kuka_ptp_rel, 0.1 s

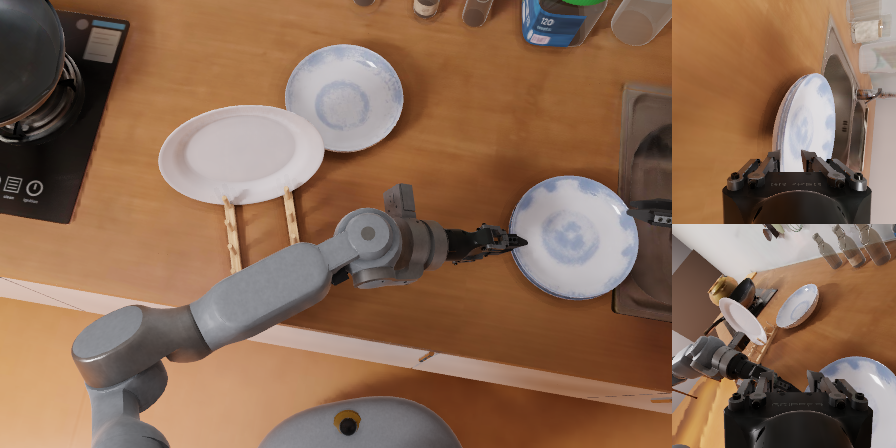R joints -13 -12 -53 85 90 -24 -72, 353 -435 198, 44 81 -39, 44 -57 -70, 40. L joints 21 -75 47 -88 -139 19 -30, 361 -304 51, 0 -85 -52, 1 -52 85, 25. Camera 152 27 1058, 28 -5 -96, -17 -99 0

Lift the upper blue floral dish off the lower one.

L: PTP_REL {A1 -0.94, A2 -1.25, A3 0.21, A4 0.36, A5 -0.92, A6 -0.94, A7 -2.83}
